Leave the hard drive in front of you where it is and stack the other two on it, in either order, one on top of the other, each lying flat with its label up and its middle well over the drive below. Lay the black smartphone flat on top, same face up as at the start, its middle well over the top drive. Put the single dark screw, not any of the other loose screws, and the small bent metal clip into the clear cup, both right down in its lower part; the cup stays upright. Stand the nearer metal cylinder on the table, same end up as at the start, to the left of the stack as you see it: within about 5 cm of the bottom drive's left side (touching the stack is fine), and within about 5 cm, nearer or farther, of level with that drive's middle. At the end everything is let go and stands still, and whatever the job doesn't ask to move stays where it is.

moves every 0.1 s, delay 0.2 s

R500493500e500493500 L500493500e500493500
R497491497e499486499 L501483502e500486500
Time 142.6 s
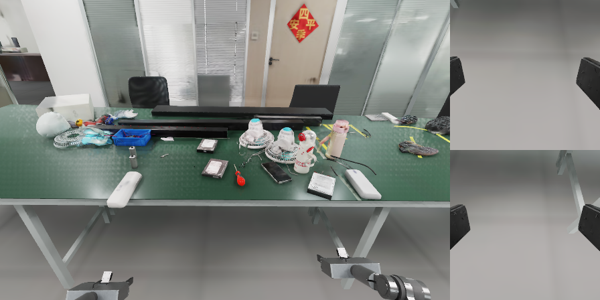C529 R612702391503568574600497499094e613659254 L396718375501570572600497501094e390661239 E500530

R497488497e499483499 L501479502e500482500
R498486498e500483499 L501480501e499482500
R498486497e500483499 L501481501e499483500
R498486497e500483499 L500481502e500483500
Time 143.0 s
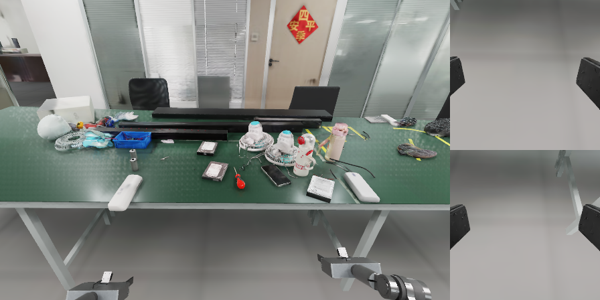C529 R613707388503568574600497500094e614664251 L398723371501570571600497501094e392667235 E500530

R498486498e499483499 L500480502e500482501
R498486498e499482500 L501480501e500482500
R498486498e500483499 L501481501e500482500
R498485498e500483500 L500481501e499483500
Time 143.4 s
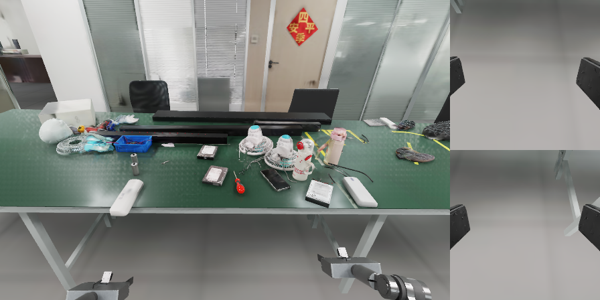C529 R611700391504568574600497498094e611657254 L396715376502570571600497500094e388659240 E500530

R498485498e500483499 L501480501e499483500
R498486498e499483499 L501480501e500482500
R498486498e499483499 L500481502e500482500
R498486498e500483499 L500481501e500482500
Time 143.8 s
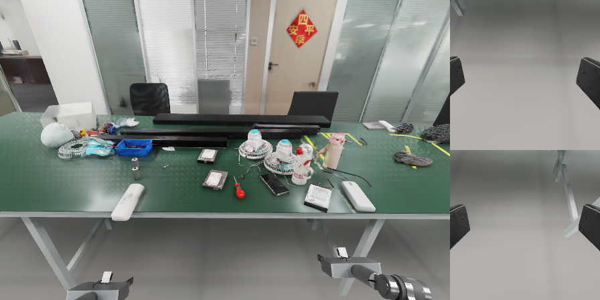C529 R614702392503567574600497499094e615659255 L399718375501570571600497501094e393662239 E500530

R498486498e500483499 L501480501e500482500
R498486498e500483499 L501480502e500482500
R498486498e499483499 L500481502e500483500
R498486498e499483499 L500481501e499483500
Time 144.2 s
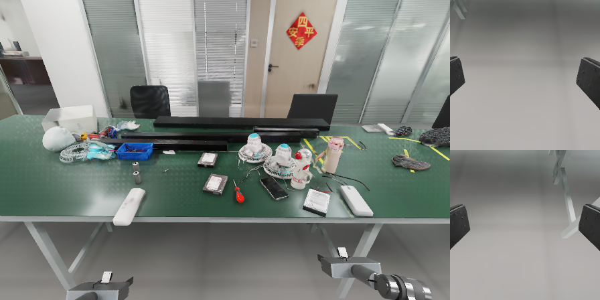C529 R613702393503567574600497499094e614659256 L398718376501570571600497501094e392662240 E500530

R499485498e500483499 L501481501e499482500
R499485498e500482499 L501480501e500482500
R499484499e500483500 L501480501e500482500
R499484499e500483500 L501481501e500483500
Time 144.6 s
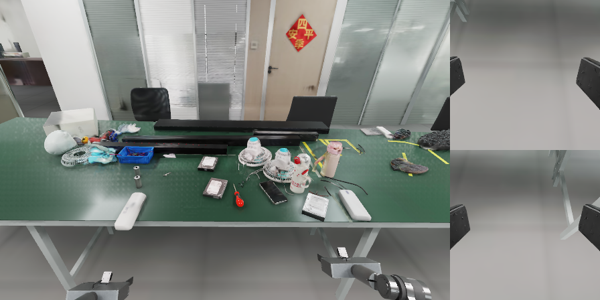C528 R618702397503568574600497499094e619659260 L403717381501570571600497501094e397662245 E500530

R499485499e500483499 L500481502e500483500
R499485498e499483499 L500480502e499482500
R498484498e499482499 L501480501e499482500
R499484499e500482500 L501481501e500482500
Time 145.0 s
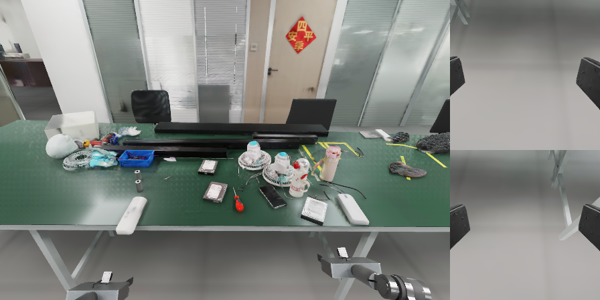C528 R612700392503568574600497499094e612657255 L396715377502570571600497500094e390659241 E500530

R499484499e500483500 L500481501e500483500
R499485499e500483500 L500480501e500483500
R499485499e500483500 L501480502e500482500
R499484499e500483500 L501481502e500482501
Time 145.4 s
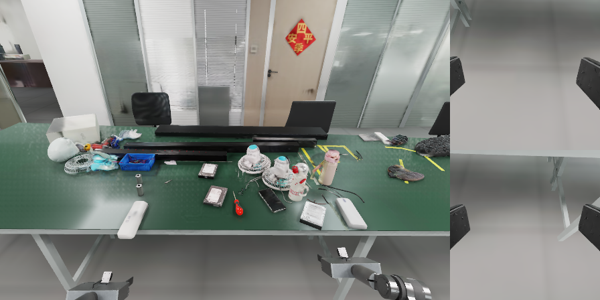C529 R615704390504568574600497498094e614661253 L399719376502570571600497499094e391663240 E500530

R499485499e500483499 L501481501e499482500
R499490498e499488499 L501485501e499488500
R498497498e499495499 L500493501e500495500
R498501499e500498500 L500498501e500498500
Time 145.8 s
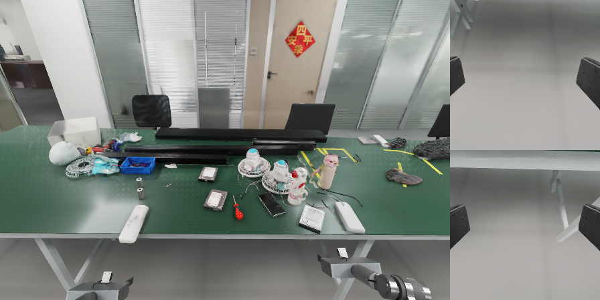C528 R614703392503568574600497499094e615661256 L399719376501570571600497501094e392663240 E500530

Re500498500 L501497501e500498500
R499502499e499498499 L501497501e500498500
R499502499e499498499 L500497502e500498500
R499501498 L500498502
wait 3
R498499498499499500500 L509497499501503501491
R496499495499497499500 L517496497501506503491
R494497491499495499500 L533493494501512505489
R492495488497493499500 L546489491502516507491
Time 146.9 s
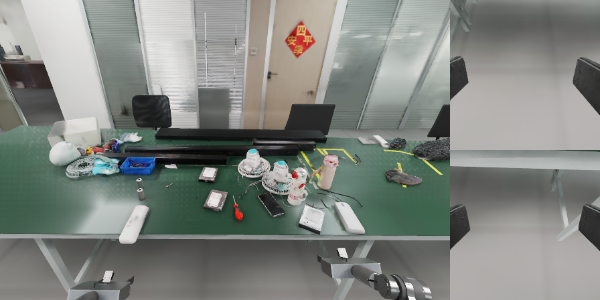C528 R613704392502568573600496500094e616661255 L401718376503569572600498498087e392663240 E500530

R489494483496490498494 L551488490503518508489
R486493480496488497494 L554488490503519509491
R484493477495487497495 L554488490503520509489
R484492476495486497500 L554488490503520508490
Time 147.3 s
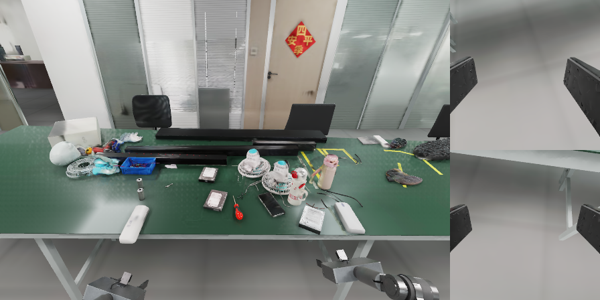C528 R609701386495572570599494514090e621660254 L422713373514567573596510473071e391664239 E500530

R484492475495485497500 L554488490503519508488
R483492475495485497500 L555488490503519509491
R483491476495486497495 L554487490503519509489
R484492475494486497495 L554487491503519508491
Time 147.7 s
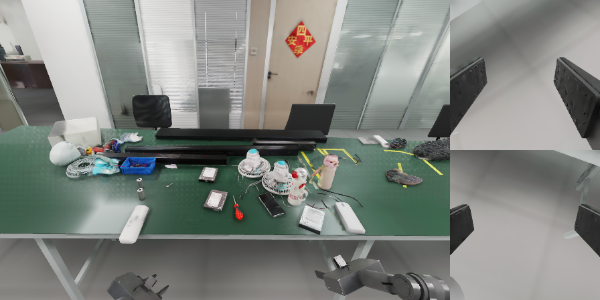C528 R601699375484577561593491536087e628659252 L446709368527567569581523446055e389663243 E500530

R484491476495486497495 L554487491503520508489
R483491476495486497500 L555487491503520508490
R483492475495485497500 L554487491504519509488
R483491476495485497500 L555486491504519509491
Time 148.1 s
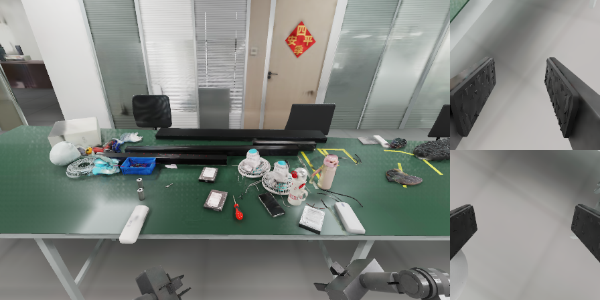C528 R593696364475583550582491556081e633657254 L470703363538568563557536426039e391663254 E500530

R484491476495486497495 L555487491503519508489
R483491476495486498495 L555486492503519508490
R483491475495486497495 L555486491503520509489e538492525
R483491476495485497500 L555486491503520508491e545492519
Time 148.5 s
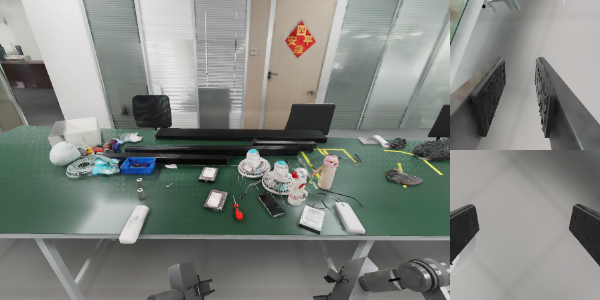C528 R585692353469588537567493574078e636655258 L494698359546571554528546416022e398660268 E500530

R484491477495486497500 L556486490502519507491
R485491479495488497500 L556485491503519508493
R488493483496489498500 L553486492503518508493e545482522
R490495486497491499500 L551487492503517508495e548482515
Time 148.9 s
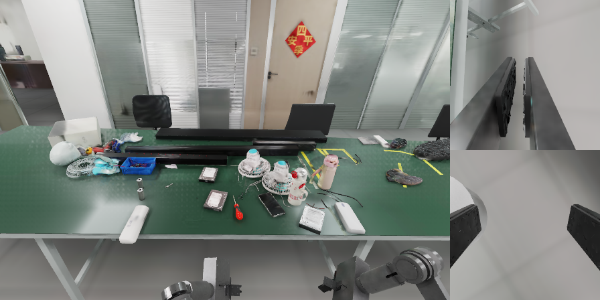C528 R578689343467592522550497586074e636653264 L518693354551575541495551414005e414655280 E500530

R493496491498495499500 L538490493502512505500
R496497494499497499500 L524491497501508503500
R498499497 L510497499500504502500
L503498500e506501494
